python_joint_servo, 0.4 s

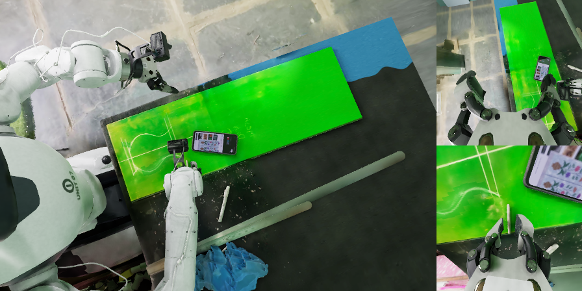R joints -10 -61 -6 -95 -21 -8 65, 381 -23 22, 5 26 -96, 98 -19 0, 24. L joints 70 -54 -86 -136 57 23 -82, 456 244 273, 81 -11 -58, -14 -99 0, 120. Camera 451 -128 1162, 5 13 -99, 94 -34 1
right.servo_j([-0.177, -1.067, -0.096, -1.660, -0.363, -0.147, 1.130])
right.gripper.move(0.024)
left.servo_j([1.216, -0.937, -1.496, -2.369, 0.999, 0.409, -1.426])
left.gripper.move(0.120)

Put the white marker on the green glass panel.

right.servo_j([-0.180, -1.071, -0.098, -1.652, -0.364, -0.153, 1.126])
right.gripper.move(0.023)
